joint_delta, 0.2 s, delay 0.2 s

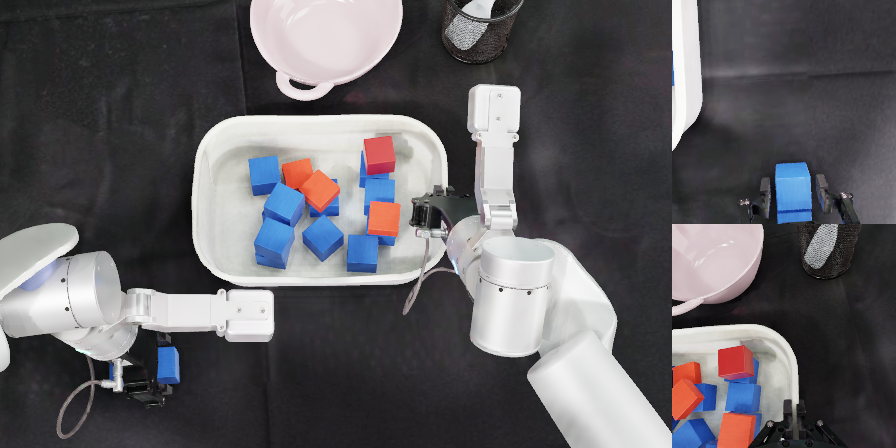R joints 17 17 -29 -99 67 45 -55, 505 -114 64, 65 8 -76, -4 -99 -14, 4. L joints -75 51 103 -101 -20 43 -46, 355 184 32, 1 -18 -98, -100 -2 0, 44. Camera 91 22 1110, 35 -2 -94, -6 -100 0

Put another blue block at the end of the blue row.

R500500500500500500500496 L481516479470480536492501
